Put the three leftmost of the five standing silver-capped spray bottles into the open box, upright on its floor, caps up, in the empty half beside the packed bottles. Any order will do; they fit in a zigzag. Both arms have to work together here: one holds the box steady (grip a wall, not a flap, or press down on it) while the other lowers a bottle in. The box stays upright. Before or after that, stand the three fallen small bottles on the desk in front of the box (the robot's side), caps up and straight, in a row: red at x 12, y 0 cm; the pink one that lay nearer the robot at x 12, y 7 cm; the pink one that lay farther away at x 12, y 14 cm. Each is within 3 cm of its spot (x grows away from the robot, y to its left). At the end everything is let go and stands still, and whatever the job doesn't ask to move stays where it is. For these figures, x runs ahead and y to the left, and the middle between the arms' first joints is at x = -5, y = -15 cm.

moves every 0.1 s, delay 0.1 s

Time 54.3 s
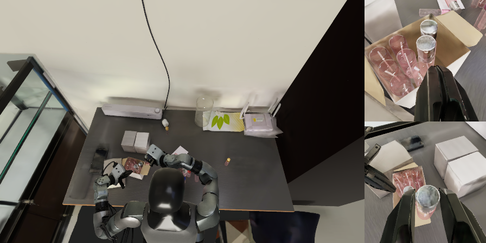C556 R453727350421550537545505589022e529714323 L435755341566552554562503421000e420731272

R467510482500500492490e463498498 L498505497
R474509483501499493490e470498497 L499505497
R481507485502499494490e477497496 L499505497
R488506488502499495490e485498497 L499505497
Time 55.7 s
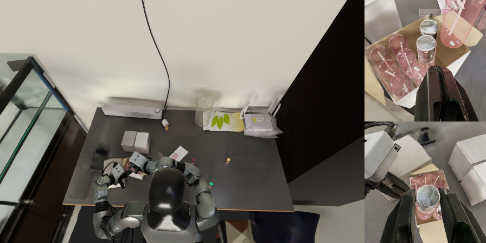C556 R441730343427557537545499590022e515713322 L435755341566552554562503421000e420731272

L498505497
L499505497
L499505497
L499505497
R500506500 L499505497
R500512500 L499505497
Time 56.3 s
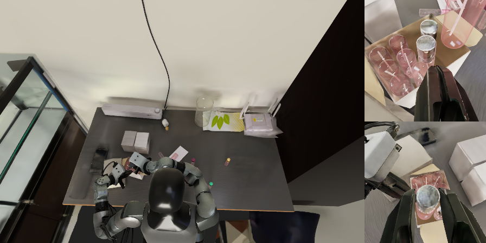C556 R441730343427557537544499590022e515713322 L435755341566552554562503421000e420731272

R500517500 L499505497
R500518500 L498505497
R500518501 L498505497
R500518502 L499505497
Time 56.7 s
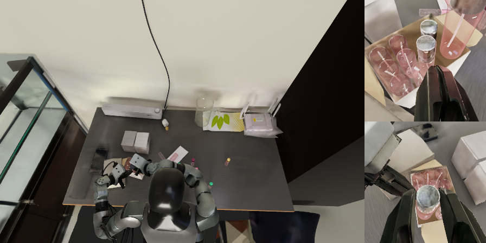C556 R441736343426557537544499590022e516716321 L435755341566552554562503421000e420731272

R501518502 L499505497
R501519502 L499505497
R502518502 L498505497
R501517502 L499505497
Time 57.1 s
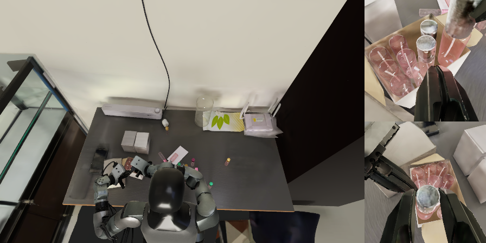C556 R441741343426557537544499590022e516718320 L435755341566552554562503421000e420731272

R501515501 L499505497
R502513502 L499505497
R501512502 L498505497
R501512502 L498505497
